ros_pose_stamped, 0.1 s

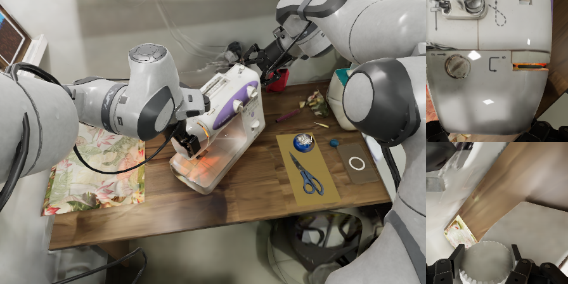R 717 -197 222, 13 63 -76, -57 -58 -58, 63. L 454 50 212, 7 -7 -99, -70 -72 0, 85. Camera -7 2 867, 58 -6 -81, -12 -99 -1
right_pose: {position: {x: 0.7170, y: -0.1973, z: 0.2218}, orientation: {x: -0.888, y: 0.305, z: 0.044, w: 0.340}}
right_gripper: {position: 0.0631}
left_pose: {position: {x: 0.4536, y: 0.0499, z: 0.2117}, orientation: {x: 0.925, y: -0.376, z: 0.047, w: 0.020}}
left_gripper: {position: 0.0848}

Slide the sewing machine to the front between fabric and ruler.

right_pose: {position: {x: 0.6911, y: -0.2030, z: 0.2499}, orientation: {x: -0.885, y: 0.310, z: 0.055, w: 0.344}}
right_gripper: {position: 0.0227}
left_pose: {position: {x: 0.4762, y: 0.0596, z: 0.2318}, orientation: {x: 0.921, y: -0.384, z: 0.070, w: 0.016}}
left_gripper: {position: 0.0445}
